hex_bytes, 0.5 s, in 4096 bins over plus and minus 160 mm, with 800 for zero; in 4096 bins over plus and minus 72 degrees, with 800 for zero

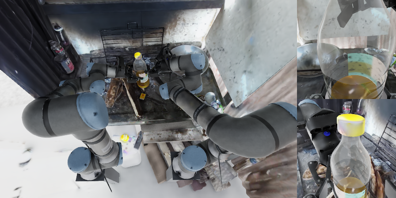R 4 669 645, -79 50 36, 37 -8 92, 88. L -33 750 660, 93 31 17, 16 6 -98, 72. Camera 1016, 1 85 53, 100 -1 0

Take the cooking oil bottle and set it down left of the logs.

5B37CD8DF8346C37D80065967DF171A237DE7465D8
